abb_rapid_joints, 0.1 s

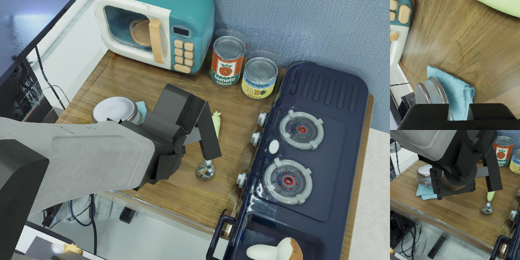R joints -8 84 30 -6 -30 49, 275 75 45, 50 43 -75, -56 -50 -66, 1. Camera 23 -163 603, 49 20 -85, 37 -93 0
MoveAbsJ [-8.2,84.3,29.9,-5.7,-30.1,48.7], vmax, fine, tool0;
g_MoveTo 1.1;

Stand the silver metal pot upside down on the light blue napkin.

MoveAbsJ [-8.6,87.8,30.1,-6.0,-27.9,47.4], vmax, fine, tool0;
g_MoveTo 0.0;
